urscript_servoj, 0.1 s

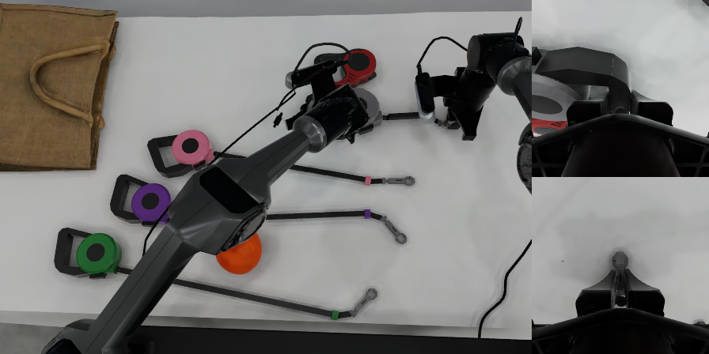R joints -1 147 -113 1 61 -86, 487 -265 14, 0 0 -100, -100 0 0, 8. L joints -42 160 -134 32 60 -75, 492 5 27, 47 19 -86, -35 94 2, 22. Camera 10 15 864, 38 9 -92, 5 -100 -7
servoj([-0.0223, 2.5740, -1.9638, 0.0110, 1.0604, -1.5070]) # right
rq_move(233) # right
servoj([-0.7361, 2.7912, -2.3463, 0.5647, 1.0465, -1.3037]) # left
rq_move(200) # left

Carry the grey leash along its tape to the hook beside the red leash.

servoj([-0.0191, 2.5711, -1.9660, 0.0112, 1.0621, -1.5061]) # right
rq_move(255) # right
servoj([-0.7387, 2.7892, -2.3417, 0.5633, 1.0440, -1.2981]) # left
rq_move(255) # left
